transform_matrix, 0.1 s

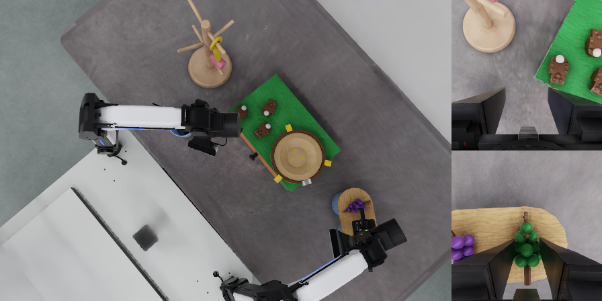R 404 -421 133, 24 -16 -96, -57 -82 0, 32. L 313 124 181, 37 17 -91, 44 -90 1, 54. Camera 176 -70 1286, 7 9 -99, 75 -66 0
right matrix: 0.784 -0.573 0.238 0.404 -0.549 -0.820 -0.164 -0.421 0.289 -0.002 -0.957 0.133; gripper: 0.032
left matrix: 0.819 0.437 0.371 0.313 0.404 -0.899 0.167 0.124 0.407 0.013 -0.914 0.181; gripper: 0.054

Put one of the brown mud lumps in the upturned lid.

right matrix: 0.785 -0.573 0.237 0.404 -0.549 -0.820 -0.164 -0.421 0.288 -0.002 -0.958 0.133; gripper: 0.028
left matrix: 0.795 0.391 0.464 0.338 0.341 -0.920 0.192 0.108 0.502 0.006 -0.865 0.170
